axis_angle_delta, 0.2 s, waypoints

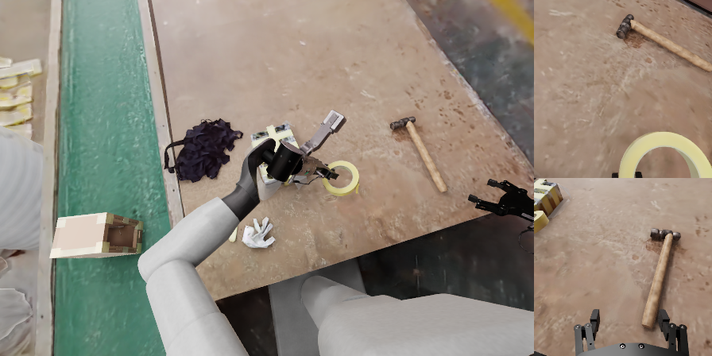R 259 -416 178, 75 34 -57, 41 -91 -1, 71. L 427 -47 102, 14 -63 -76, -83 -49 26, 20. Camera 186 164 778, 34 -1 -94, -17 -98 -5

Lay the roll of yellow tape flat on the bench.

left position: 0.0 -3.1 -1.1; rotation: 0.90 -0.26 -0.34 7.5; gripper: 0.0
